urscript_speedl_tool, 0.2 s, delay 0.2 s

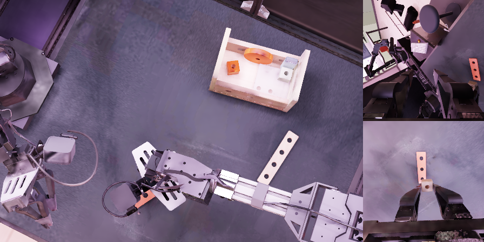R -62 1137 69, -18 98 -8, -56 -3 83, 28. L -248 940 -2, 43 61 -67, -1 74 67, 35. Camera 1212, 0 98 18, 100 0 0

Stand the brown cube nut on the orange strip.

speedl(in_tool([-0.001, 0.004, 0.000, -0.03, -0.01, 0.01]), a=5) # right
rq_move(177) # right
speedl(in_tool([0.000, 0.000, 0.000, 0.00, 0.00, 0.00]), a=5) # left
rq_move(102) # left
